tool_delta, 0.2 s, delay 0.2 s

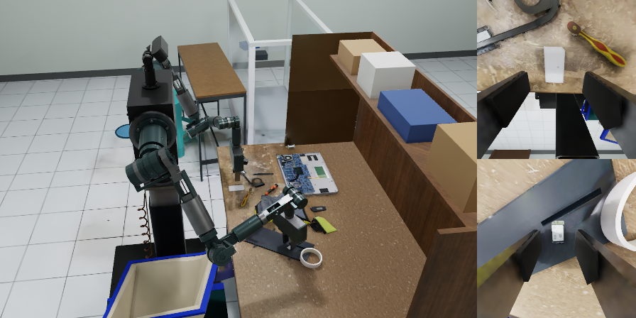R 204 1258 1244, 8 99 7, 59 1 -81, 37. L -9 1208 1638, 0 100 -1, 15 -1 -99, 58. Camera 1294, 0 56 83, 100 0 0

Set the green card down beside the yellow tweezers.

R500500500500500500499 L499500516500499500499
